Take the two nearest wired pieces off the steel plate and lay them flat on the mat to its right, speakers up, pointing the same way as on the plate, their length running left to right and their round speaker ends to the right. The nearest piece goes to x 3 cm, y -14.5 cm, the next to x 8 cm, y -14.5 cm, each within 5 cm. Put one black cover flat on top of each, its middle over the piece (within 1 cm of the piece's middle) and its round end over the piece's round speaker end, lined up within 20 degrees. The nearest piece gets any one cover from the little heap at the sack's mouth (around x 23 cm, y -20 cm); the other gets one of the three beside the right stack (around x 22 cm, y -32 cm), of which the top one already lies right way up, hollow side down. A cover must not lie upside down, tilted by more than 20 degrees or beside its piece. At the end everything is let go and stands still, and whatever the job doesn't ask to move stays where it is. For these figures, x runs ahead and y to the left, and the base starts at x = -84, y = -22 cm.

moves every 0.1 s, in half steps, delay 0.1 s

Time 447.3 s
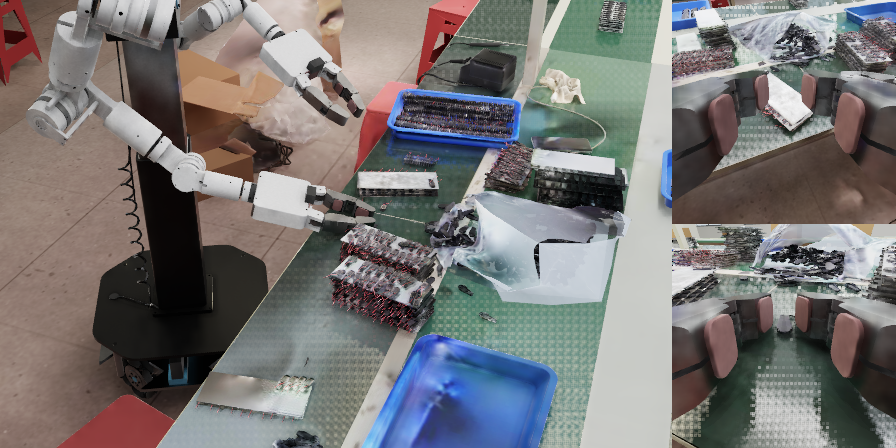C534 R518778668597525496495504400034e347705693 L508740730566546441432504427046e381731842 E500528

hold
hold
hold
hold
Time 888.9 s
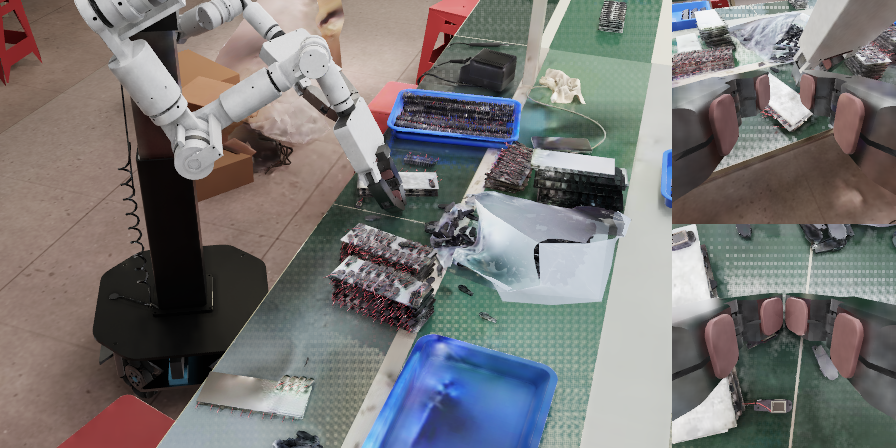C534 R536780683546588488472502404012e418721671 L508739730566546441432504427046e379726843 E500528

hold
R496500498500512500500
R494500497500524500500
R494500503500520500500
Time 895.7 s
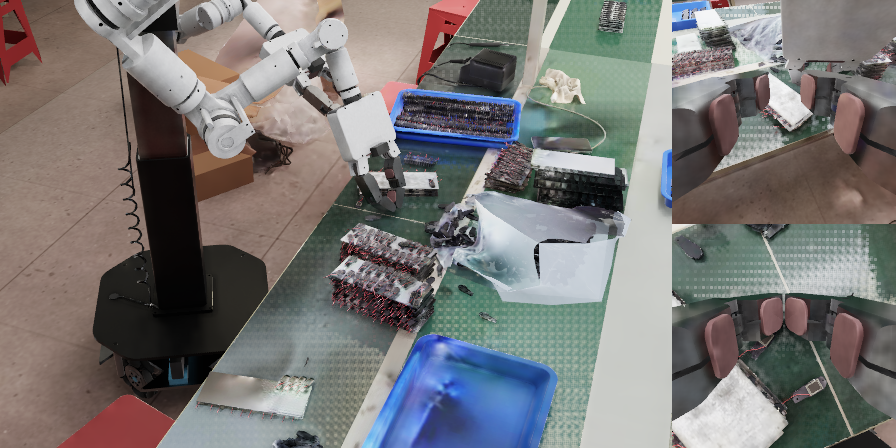C534 R532780682534588467428502431012e429715680 L508739730566546441432504426045e379726843 E500528

hold
hold
hold
hold
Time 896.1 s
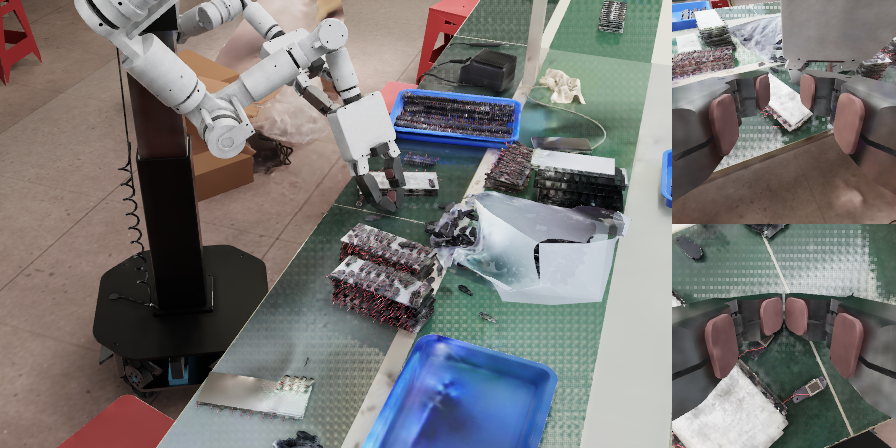C534 R532780682534588467428502431012e429715680 L508739730566546441432504426045e379726843 E500528

hold
hold
hold
hold
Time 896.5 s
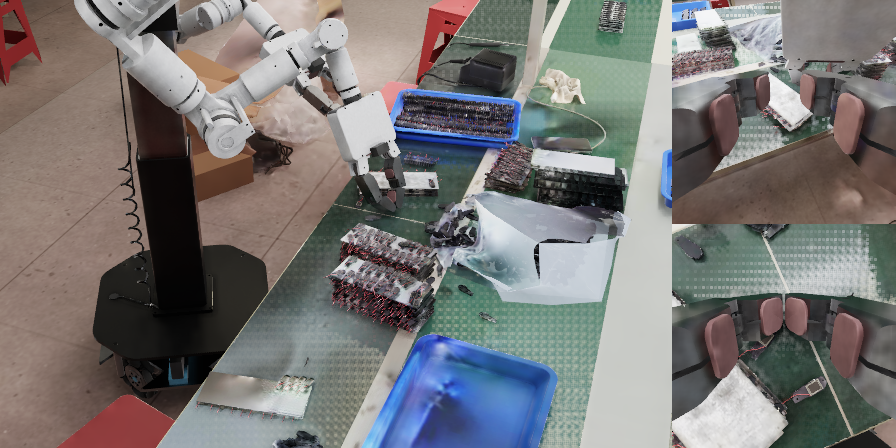C534 R532780682534588467428502431012e429715680 L508739730566546441432504426045e379726843 E500528

hold
hold
hold
hold
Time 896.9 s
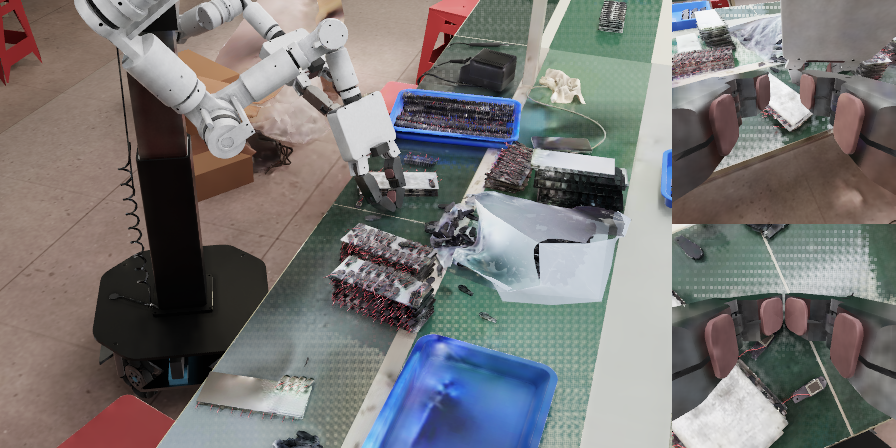C534 R532780682534588467428502431012e429715680 L508739730566546441432504426045e379726843 E500528

hold
hold
hold
hold
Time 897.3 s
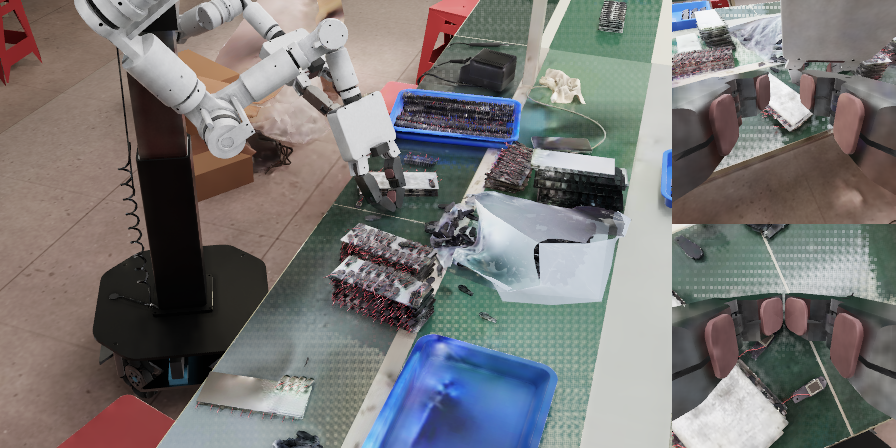C534 R532780682534588467428502431012e429715680 L508739730566546441432504426046e379726843 E500528

hold
hold
hold
hold
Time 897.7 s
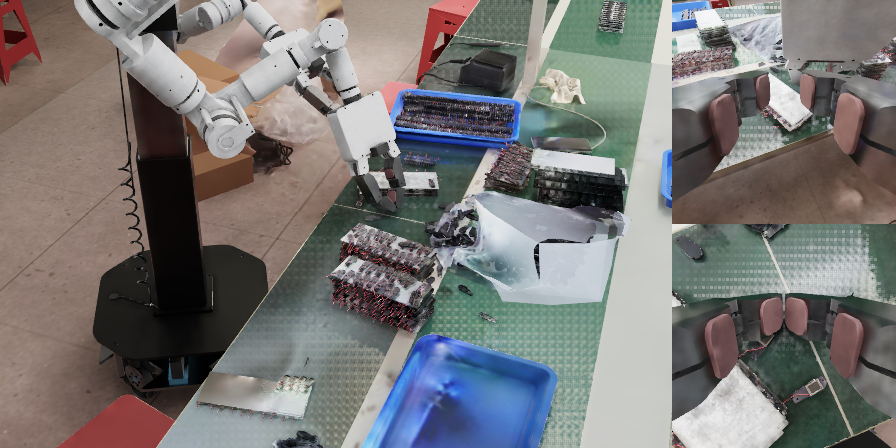C534 R532780682534588467428502431012e429715680 L508739730566546441432504426046e379726843 E500528

hold
hold
hold
hold
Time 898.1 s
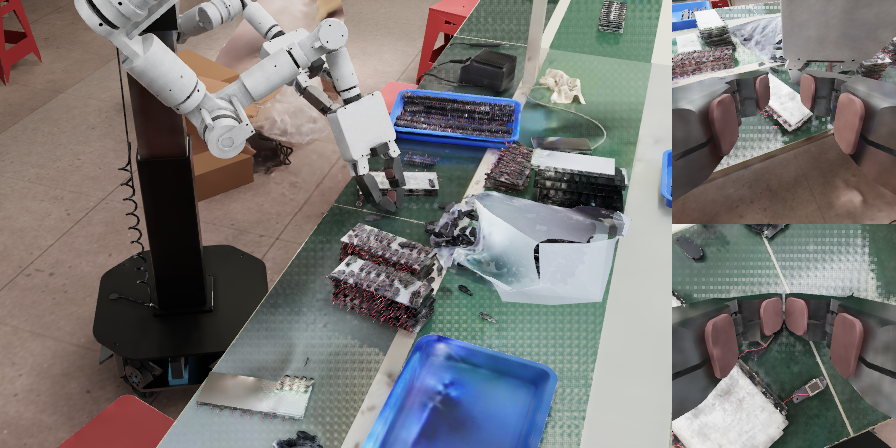C534 R532780682534588467428502431012e429715680 L508739730566546441432504426046e379726843 E500528

hold
hold
hold
hold
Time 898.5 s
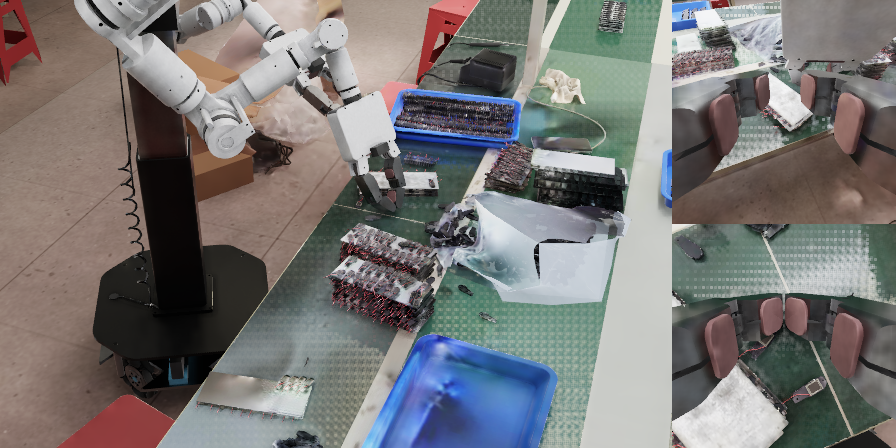C534 R532780682534588467428502431012e429715680 L508739730566546441432504426047e379726843 E500528

hold
hold
hold
hold
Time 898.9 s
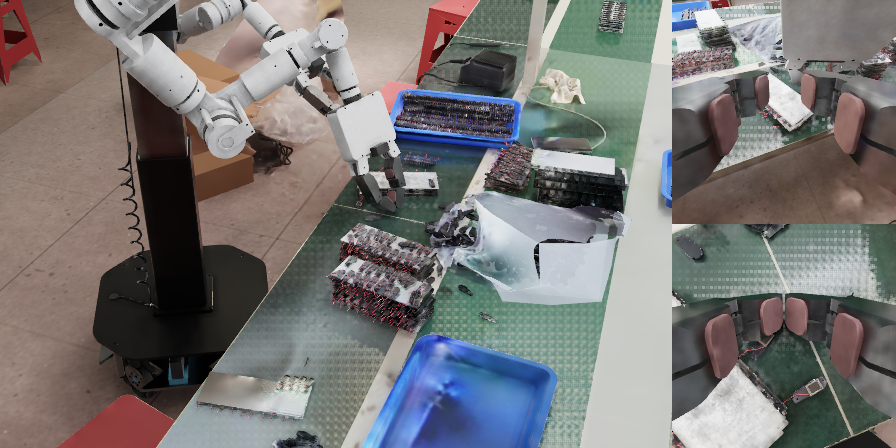C534 R532780682534588467428502431012e429715680 L508739730566546441432504426047e379726843 E500528

hold
hold
hold
hold
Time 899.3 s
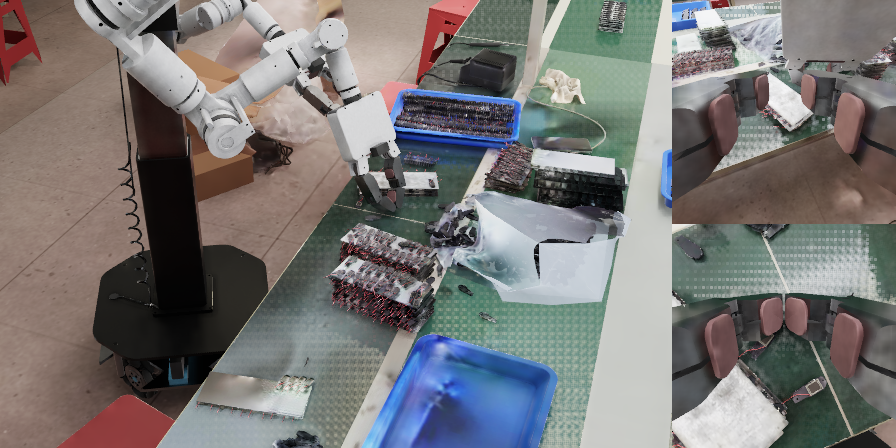C534 R532780682534588467428502431012e429715680 L508739730566546441432504426047e379726843 E500528

hold
hold
hold
hold
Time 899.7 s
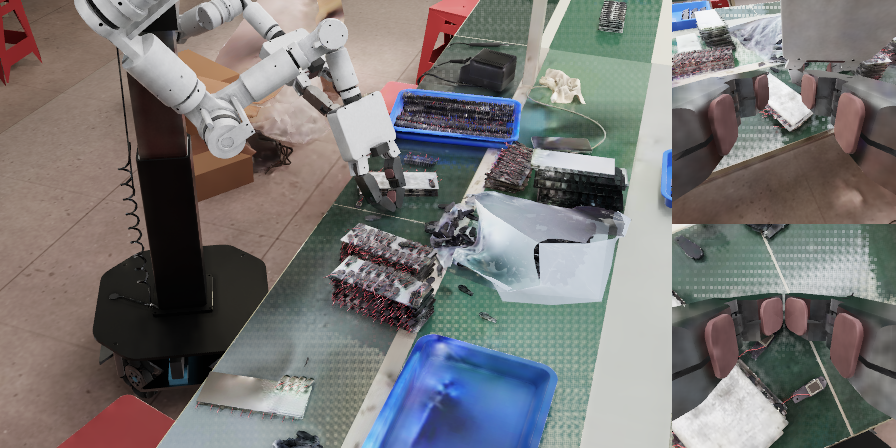C534 R532780682534588467428502431012e429715680 L508739730566546441432504426048e379726843 E500528

hold
hold
hold
hold
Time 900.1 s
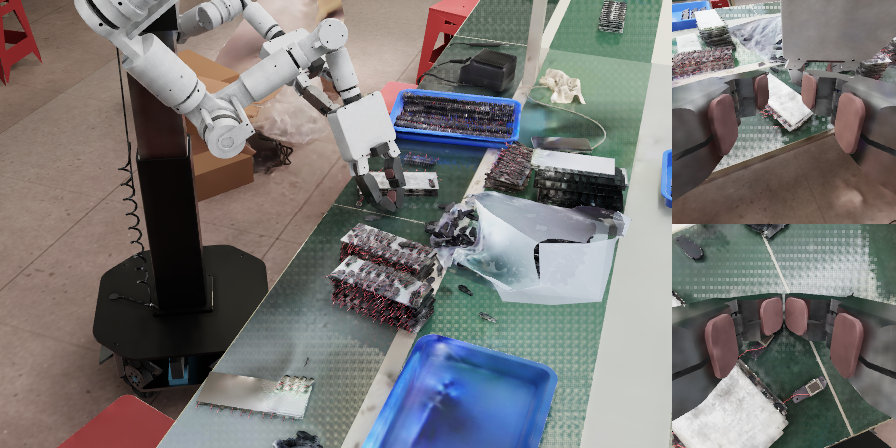C534 R532780682534588467428502431012e429715680 L508739730566546441432504426048e379726843 E500528

hold
hold
hold
hold
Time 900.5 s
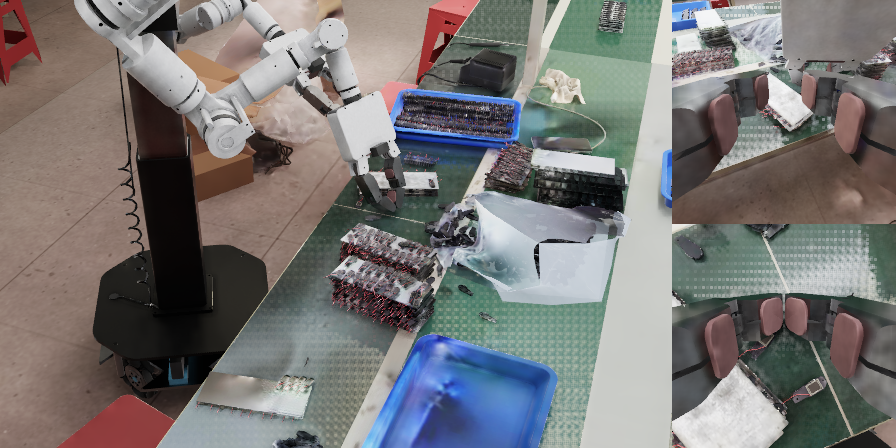C534 R532780682534588467428502431012e429715680 L508739730566546441432504426048e379726843 E500528

hold
hold
hold
hold
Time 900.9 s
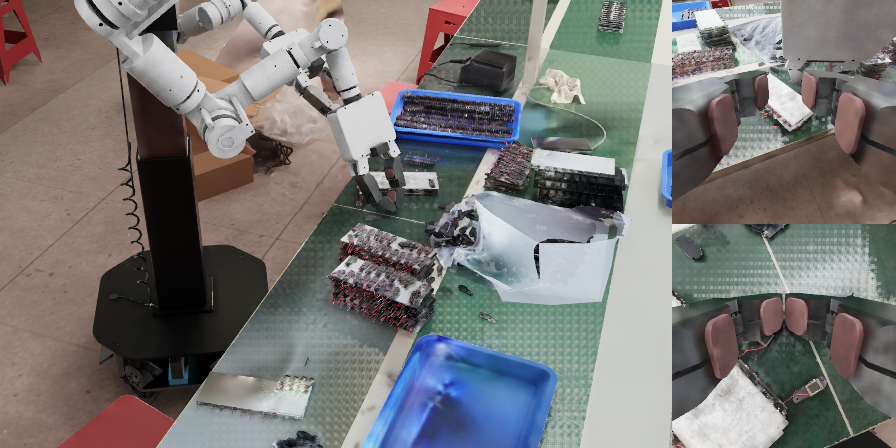C534 R532780682534588467428502431012e429715680 L508739730566546441432504426048e379726843 E500528

hold
hold
hold
hold
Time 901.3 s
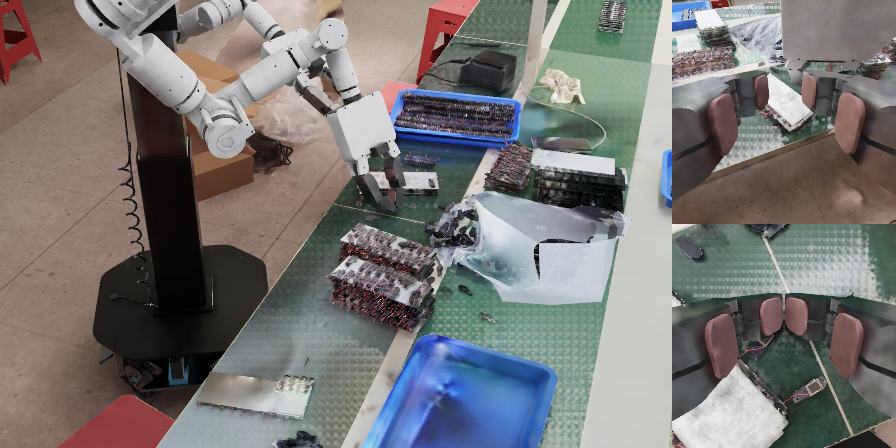C534 R532780682534588467428502431012e429715680 L508739730566546441432504426047e379726843 E500528

hold
hold
hold
hold
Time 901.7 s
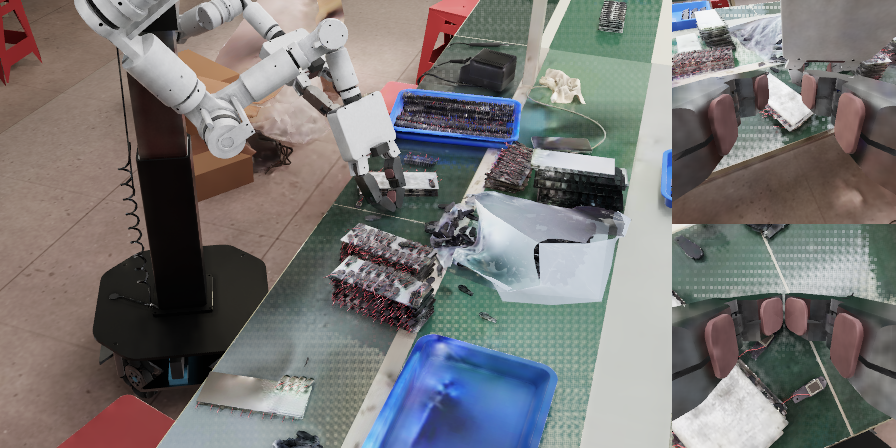C534 R532780682534588467428502431012e429715680 L508739730566546441432504426047e379726843 E500528

hold
hold
hold
hold
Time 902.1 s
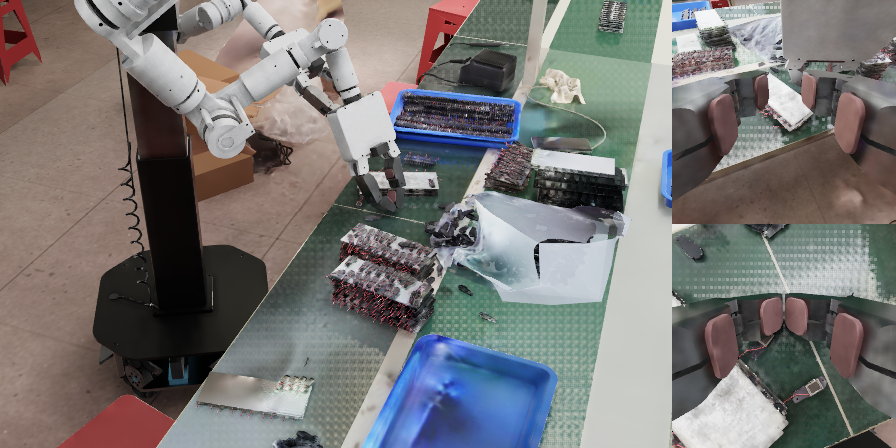C534 R532780682534588467428502431012e429715680 L508739730566546441432504426047e379726843 E500528

hold
hold
hold
hold
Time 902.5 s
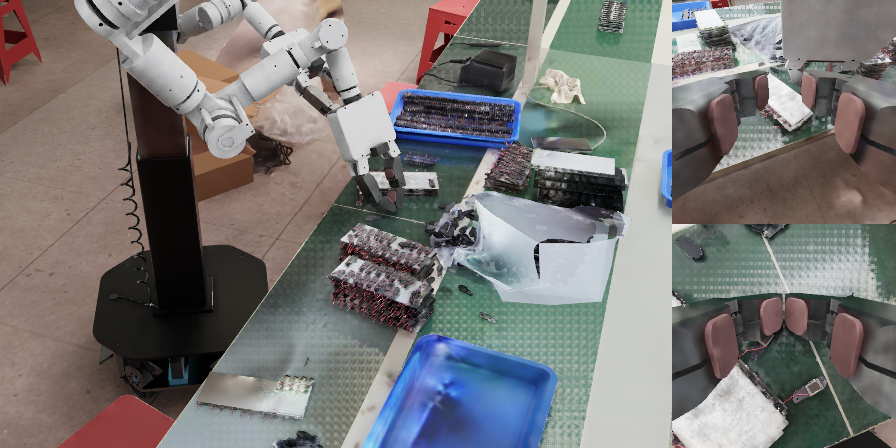C534 R532780682534588467428502431012e429715680 L508739730566546441432504426046e379726843 E500528

hold
hold
hold
hold
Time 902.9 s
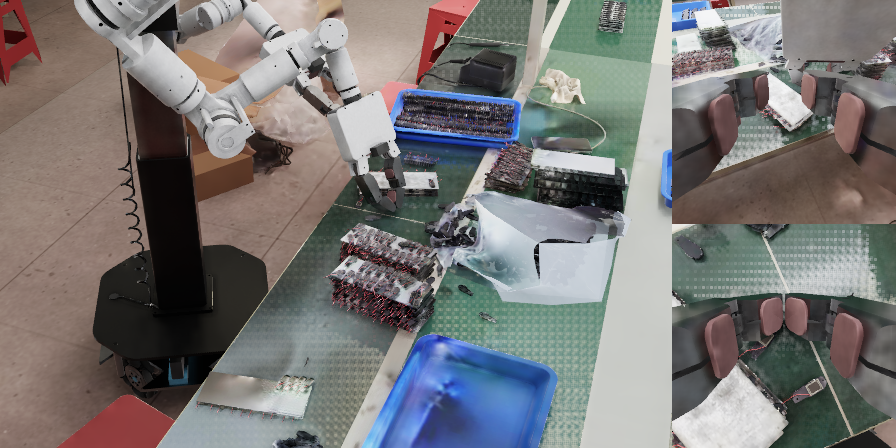C534 R532780682534588467428502431012e429715680 L508739730566546441432504426046e379726843 E500528

hold
hold
hold
hold
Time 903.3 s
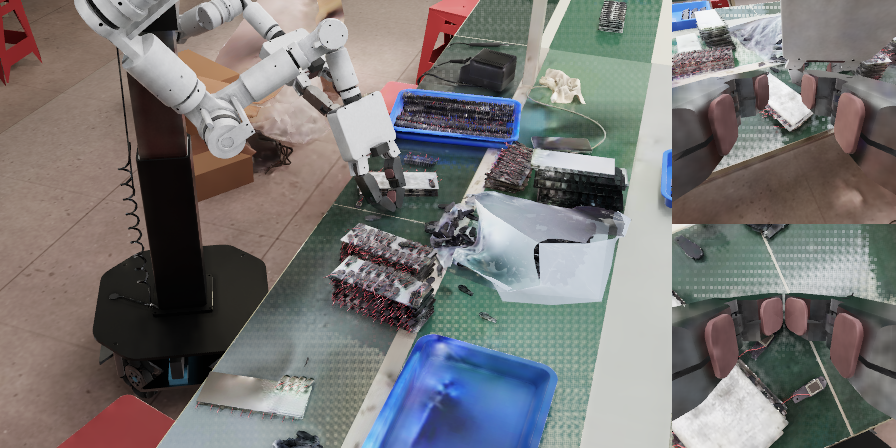C534 R532780682534588467428502431012e429715680 L508739730566546441432504426046e379726843 E500528

hold
hold
hold
hold
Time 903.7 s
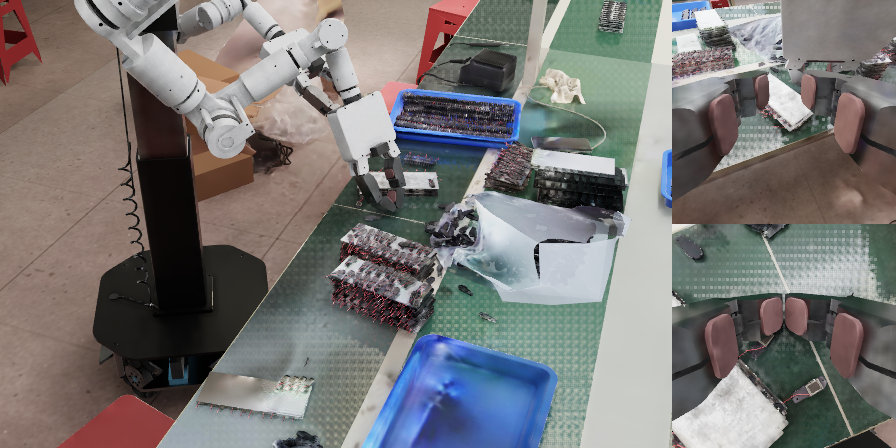C534 R532780682534588467428502431012e429715680 L508739730566546441432504426046e379726843 E500528

hold
hold
hold
hold
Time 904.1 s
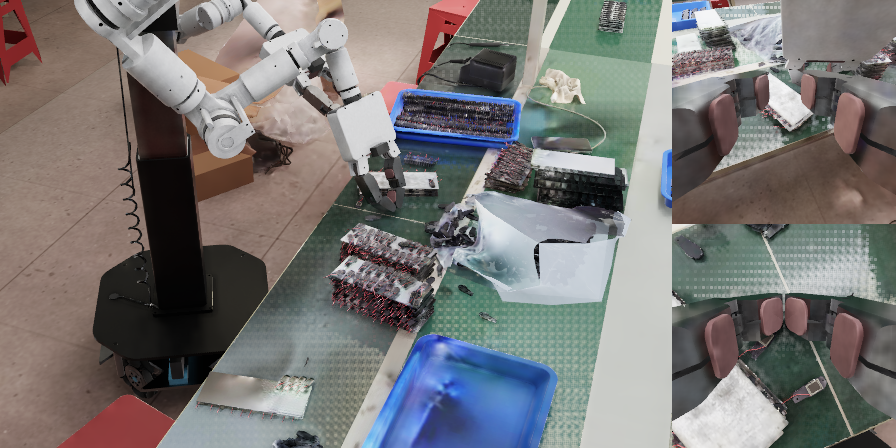C534 R532780682534588467428502431012e429715680 L508739730566546441432504426045e379726843 E500528

hold
hold
hold
hold
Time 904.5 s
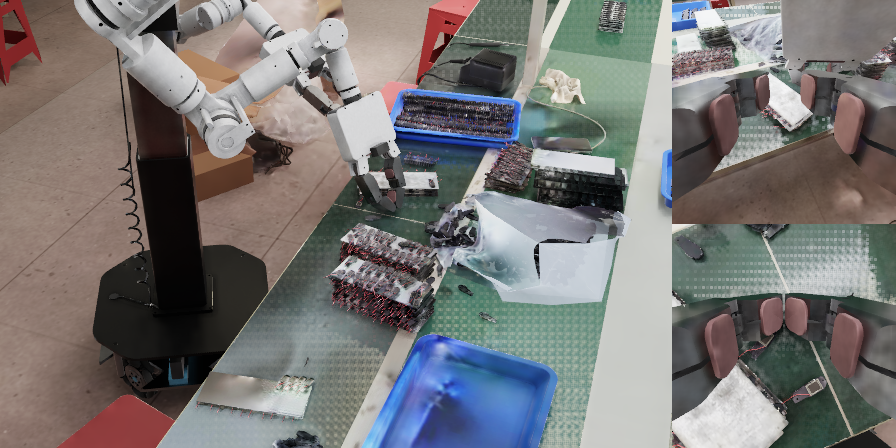C534 R532780682534588467428502431012e429715680 L508739730566546441432504426045e379726843 E500528

hold
hold
hold
hold
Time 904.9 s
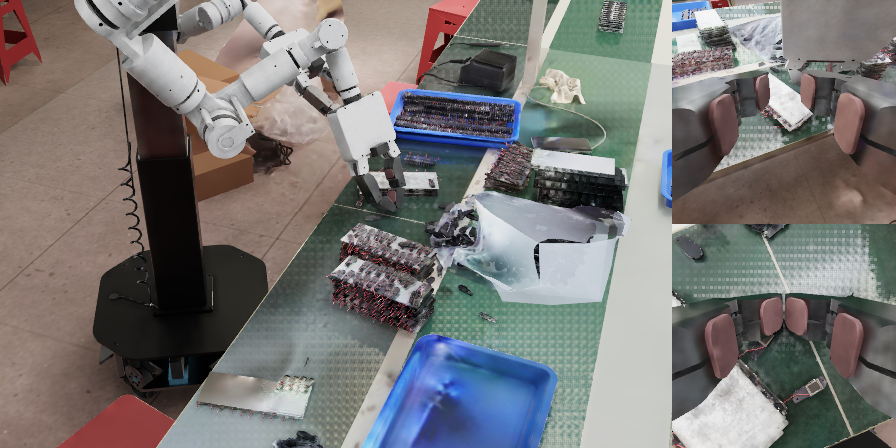C534 R532780682534588467428502431012e429715680 L508739730566546441432504426045e379726843 E500528

hold
hold
hold
hold
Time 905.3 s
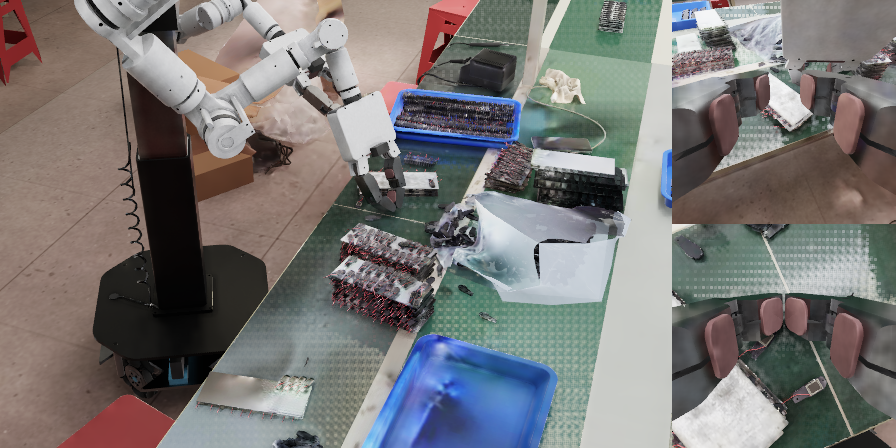C534 R532780682534588467428502431012e429715680 L508739730566546441432504426045e379726843 E500528

hold
hold
R504496497
R507492495
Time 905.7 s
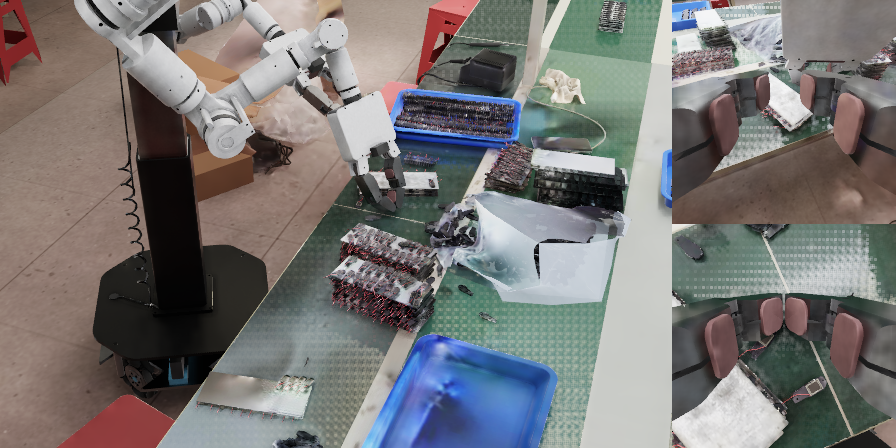C534 R532780682534588467428502431012e429715680 L508739730566546441432504426045e379726843 E500528

R506492499505488507500
R508494503509474511500e522502456
R510496497509472511500e525502449
R511496495509470511500
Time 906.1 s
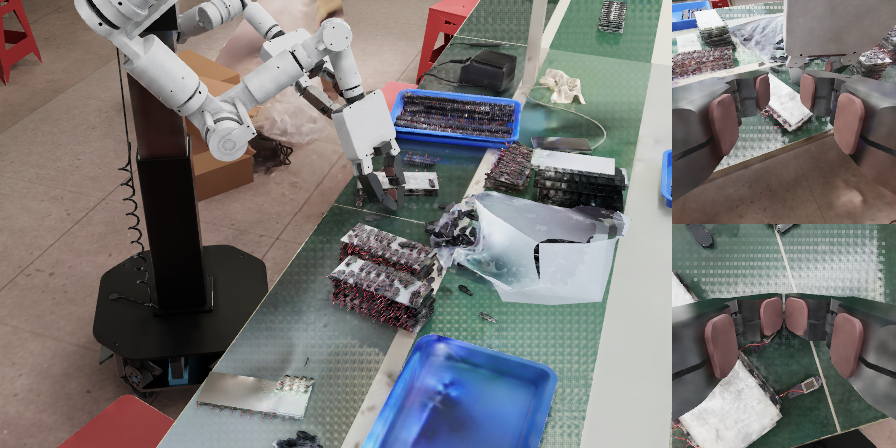C534 R533779684532591475438501422012e432715676 L508739730566546441432504426045e379726843 E500528

R510498497509472511500
R508498497507476511500
R506498499503484506500
R506500499503486506500
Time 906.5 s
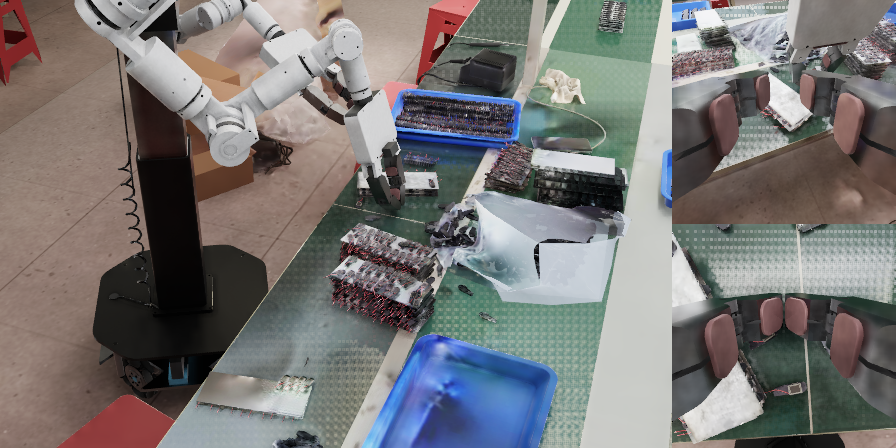C534 R534779684529595486454501411012e437714669 L508739730566546441432504427046e379726843 E500528

R504502502503482508500
R506498499503484508500
R506498501503488506500
R506500499501490504500
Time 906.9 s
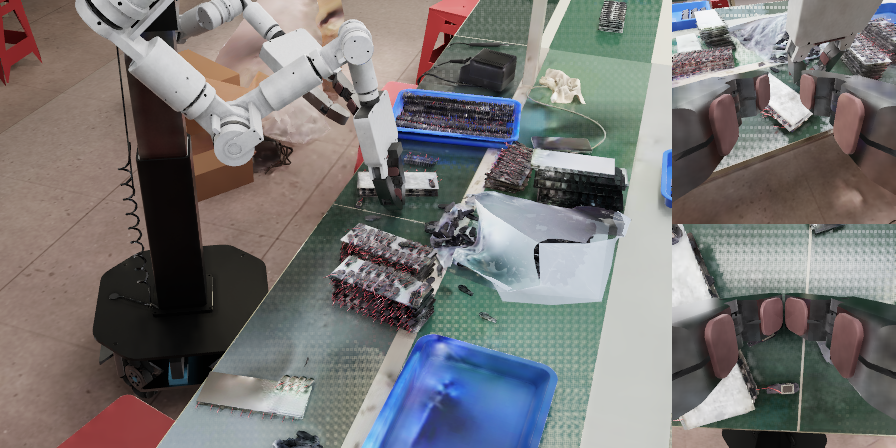C534 R535779684525597492465501406012e441712666 L508739730566546441432504427046e379726843 E500528

R504500501501486506500
R504500502503486508500
R506500501503486506500
R504500501501492504500
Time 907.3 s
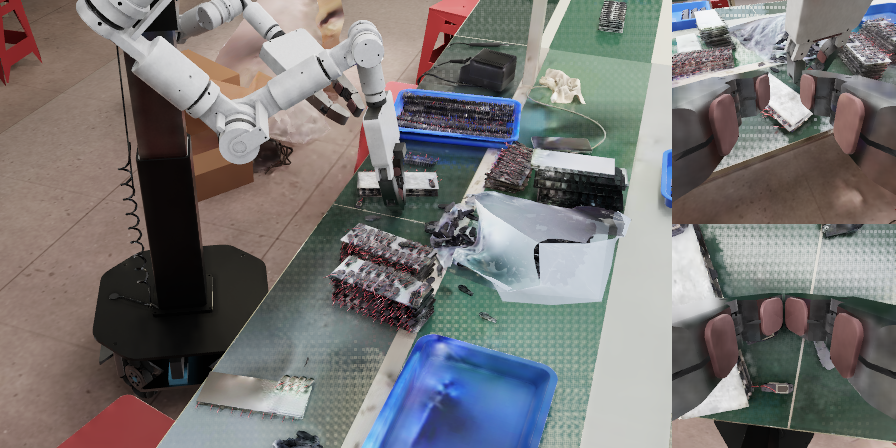C534 R536780685521598495475501403012e445710664 L508739730566546441432504427046e379726843 E500528

R502500500499492504500
R504500502501488506500
R504500502501486506500
R504500502501486506500
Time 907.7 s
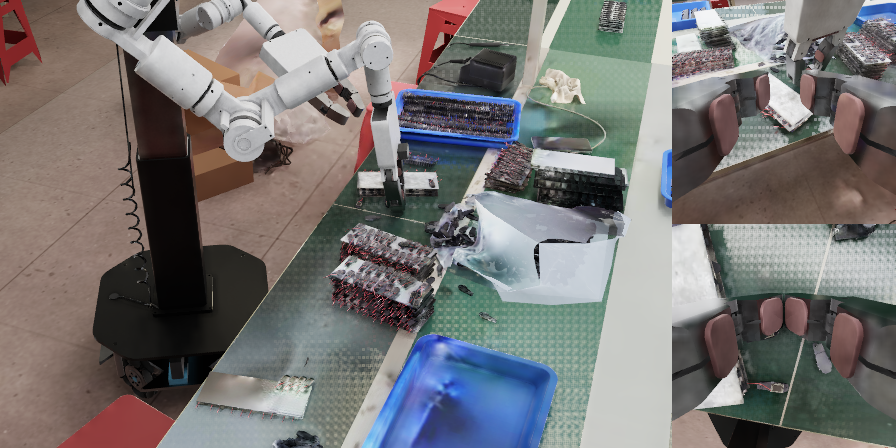C534 R536780685517599498483500401012e448708663 L508739730566546441432504427046e379726843 E500528

R504500502501490506500
hold
hold
hold
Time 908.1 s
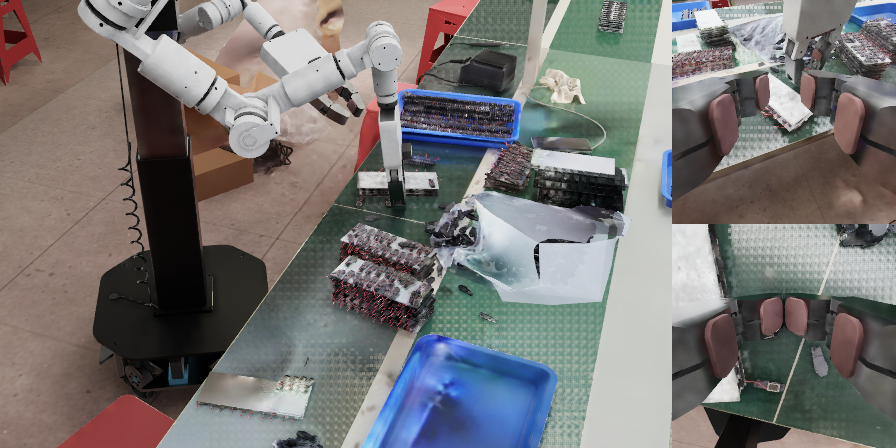C534 R537780686514599499489500401012e451706662 L508739730566546441432504427047e379726843 E500528

hold
hold
hold
hold
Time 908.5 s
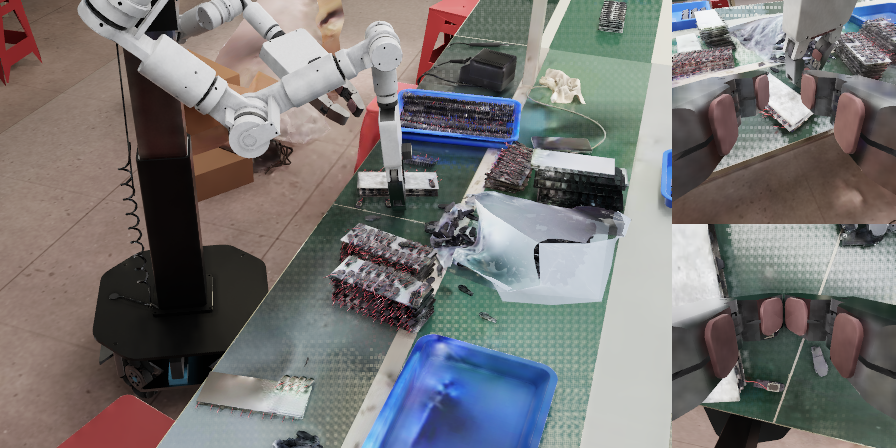C534 R537780686514599499489500401012e451706662 L508739730566546441432504427047e379726843 E500528

hold
hold
hold
hold
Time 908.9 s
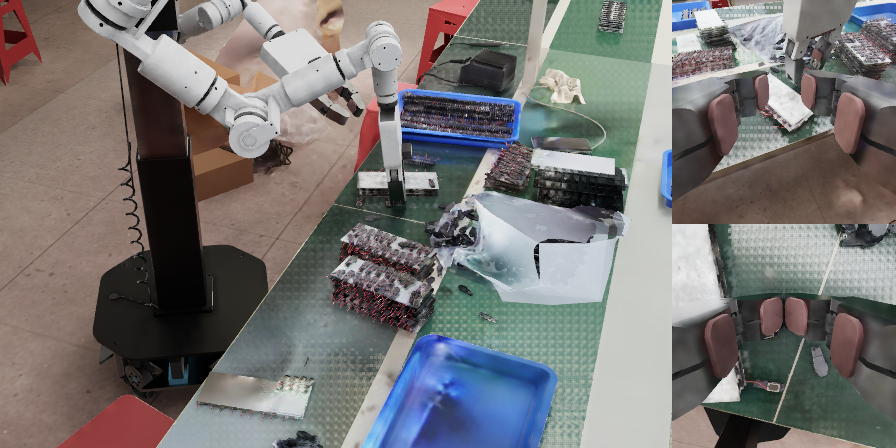C534 R537780686514599499489500401012e451705662 L508739730566546441432504427047e379726843 E500528

hold
hold
hold
hold
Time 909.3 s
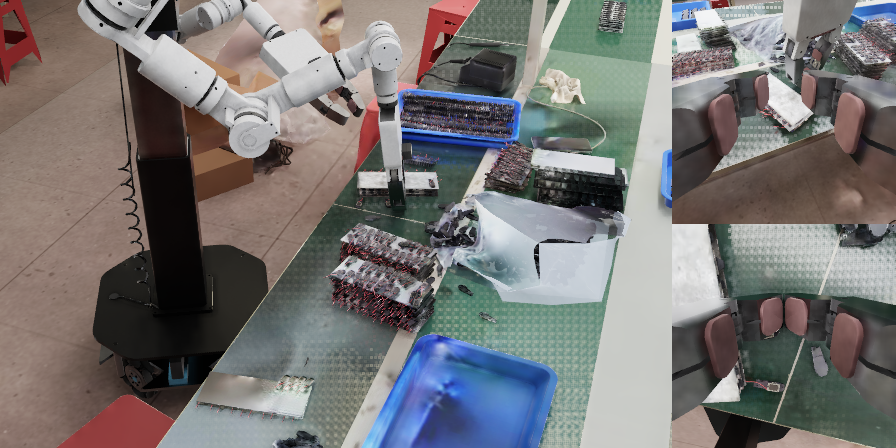C534 R537780686514599499489500401012e451705662 L508739730566546441432504427048e379726843 E500528

hold
hold
hold
hold
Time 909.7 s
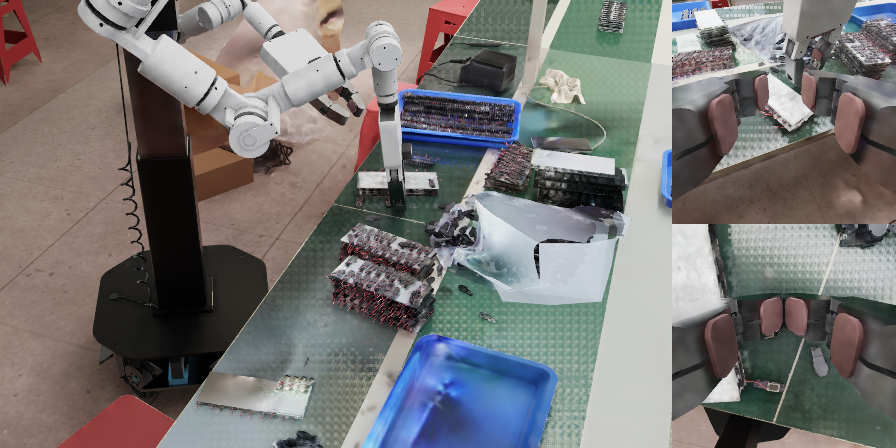C534 R537780686514599499489500401012e451705662 L508739730566546441432504427048e379726843 E500528

hold
hold
hold
hold
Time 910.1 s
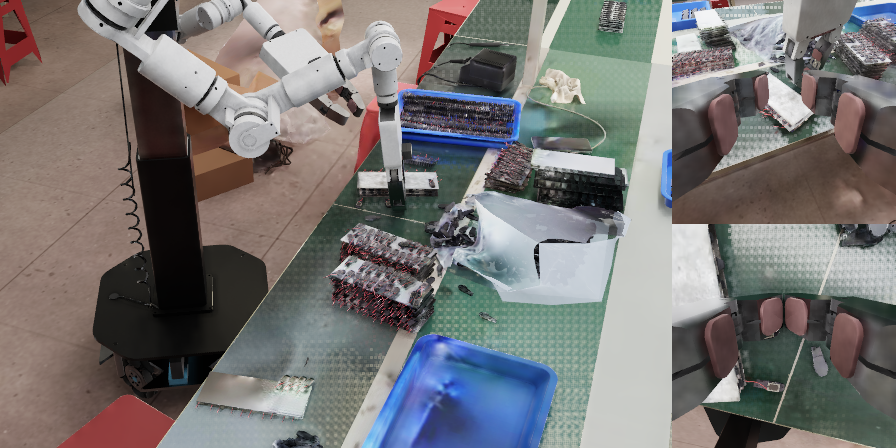C534 R537780686514599499489500401012e451705662 L508739730566546441432504427048e379726843 E500528

hold
hold
hold
hold
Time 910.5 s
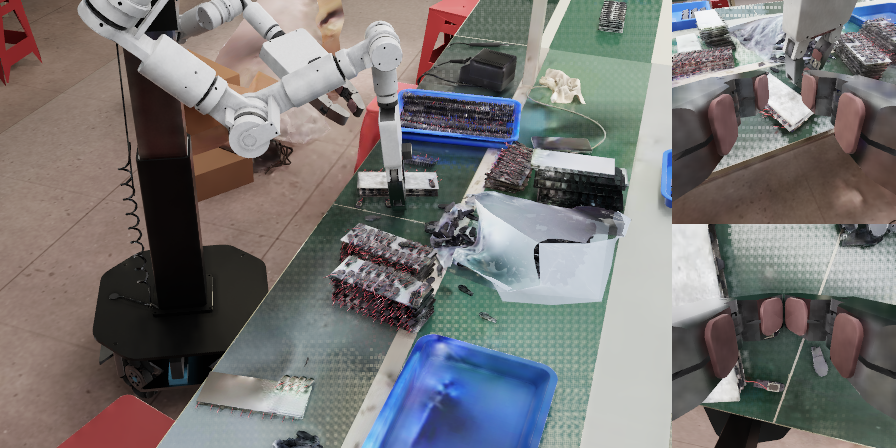C534 R537780686514599499489500401012e451705662 L508739730566546441432504427047e379726843 E500528

hold
hold
hold
hold
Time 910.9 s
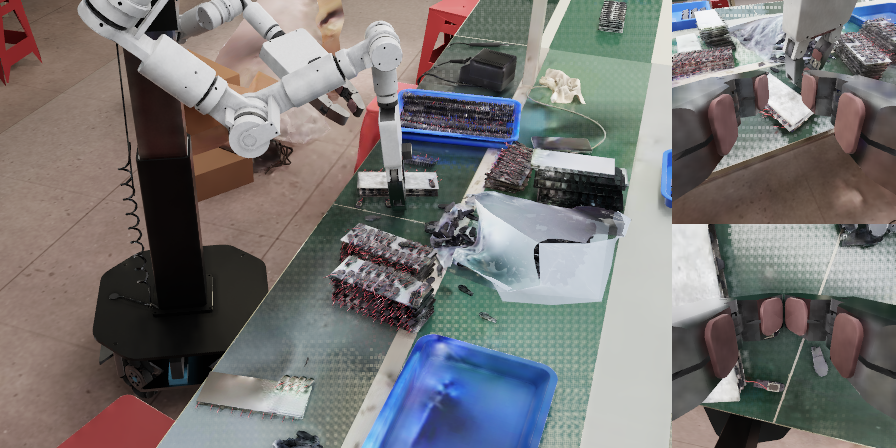C534 R537780686514599499489500401012e451705662 L508739730566546441432504427047e379726843 E500528

hold
hold
hold
hold
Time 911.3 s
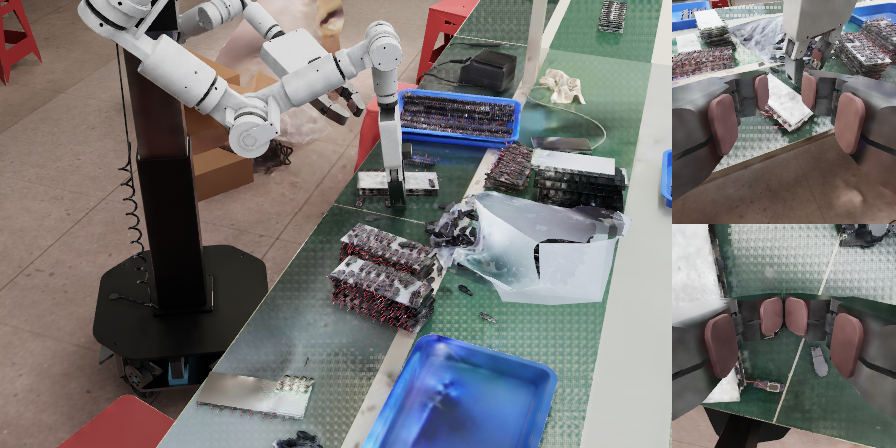C534 R537780686514599499489500401012e451705662 L508739730566546441432504427047e379726843 E500528

hold
hold
hold
hold
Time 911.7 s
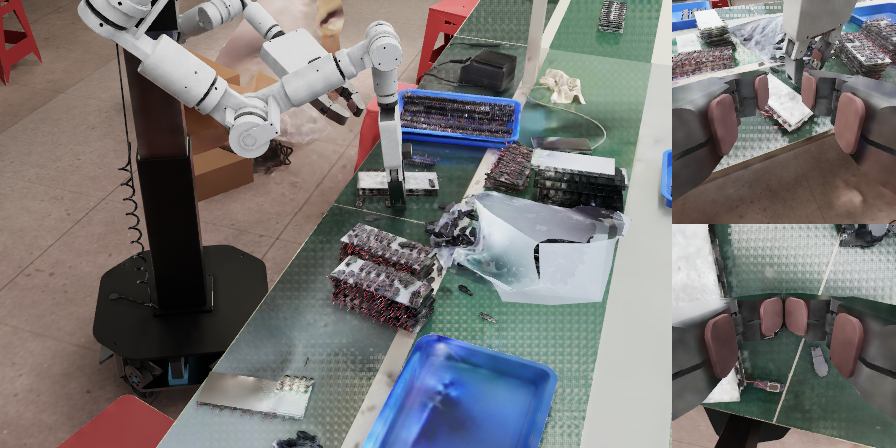C534 R537780686514599499489500401012e451705662 L508739730566546441432504427046e379726843 E500528

hold
hold
hold
hold
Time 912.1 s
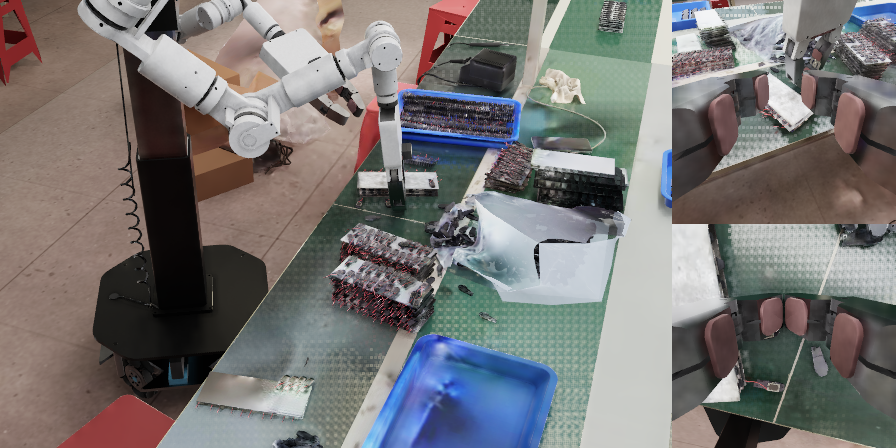C534 R537780686514599499489500401012e451705662 L508739730566546441432504427046e379726843 E500528

hold
hold
hold
hold
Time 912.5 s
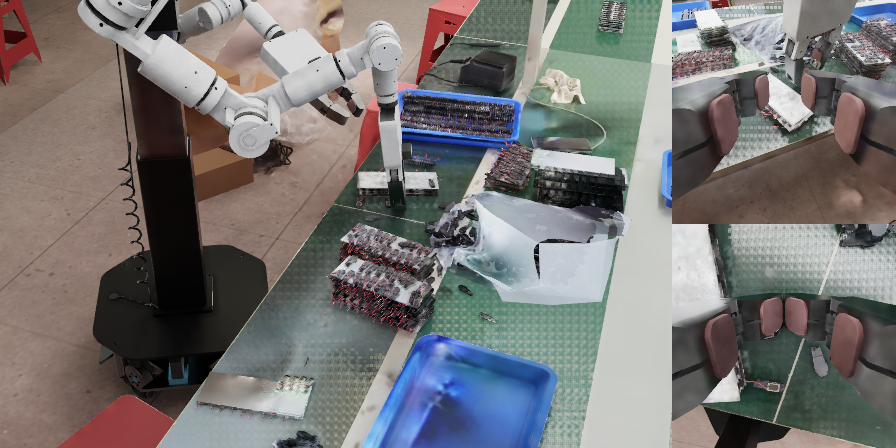C534 R537780686514599499489500401012e451705662 L508739730566546441432504427046e379726843 E500528

hold
hold
hold
hold
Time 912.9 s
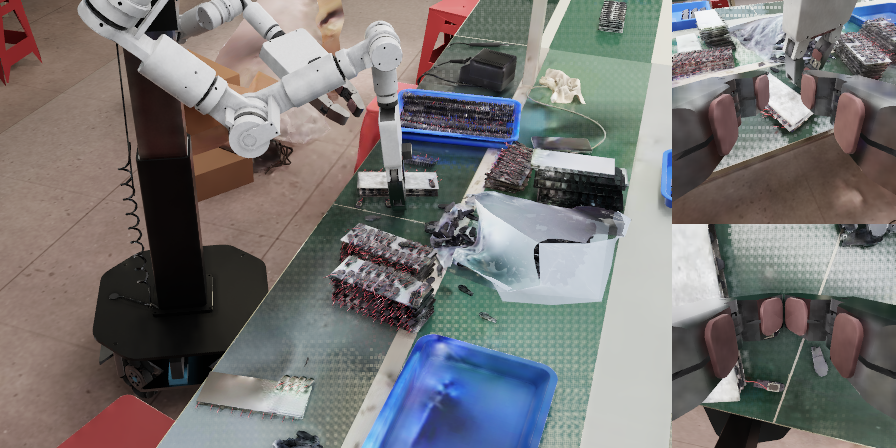C534 R537780686514599499489500401012e451705662 L508739730566546441432504427046e379726843 E500528

hold
hold
hold
hold
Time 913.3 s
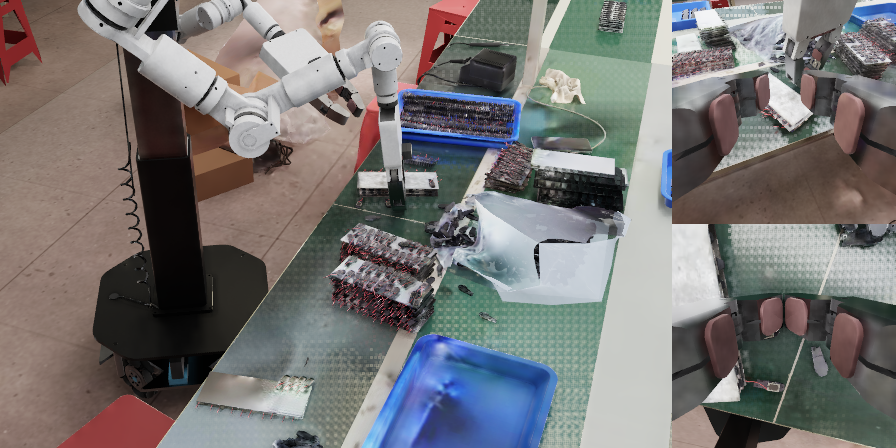C534 R537780686514599499489500401012e451705662 L508739730566546441432504427045e379726843 E500528

hold
hold
hold
hold
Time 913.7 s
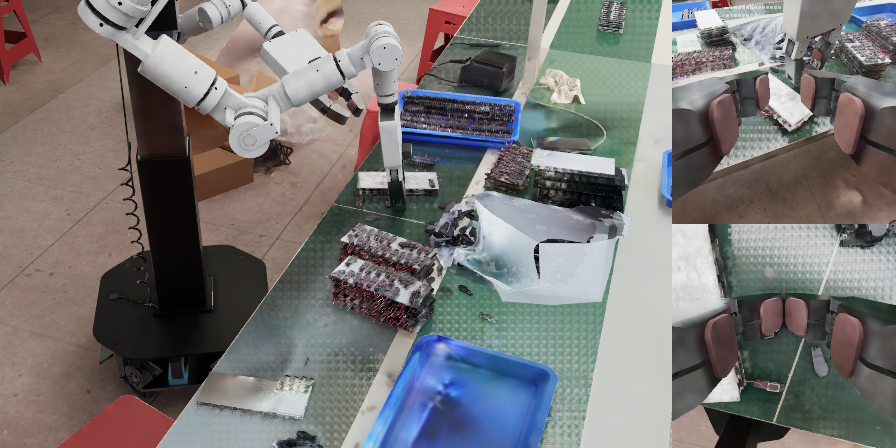C534 R537780686514599499489500401012e451705662 L508739730566546441432504427045e379726843 E500528

hold
hold
hold
hold
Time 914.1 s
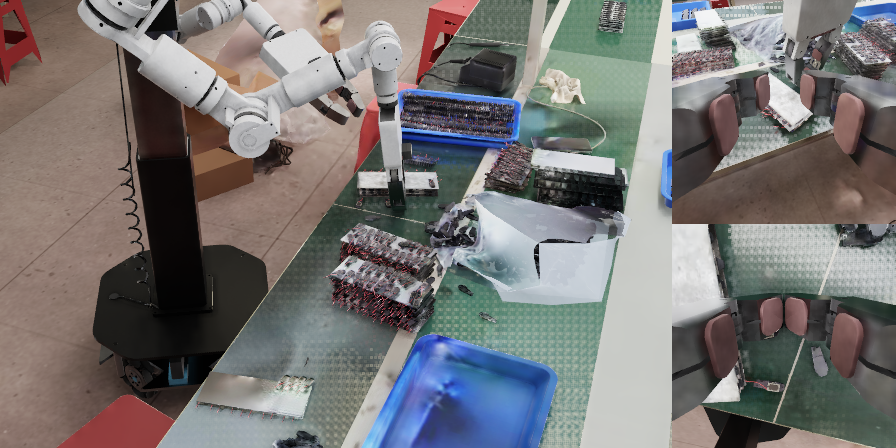C534 R537780686514599499489500401012e451705662 L508739730566546441432504427045e379726843 E500528

hold
hold
hold
hold
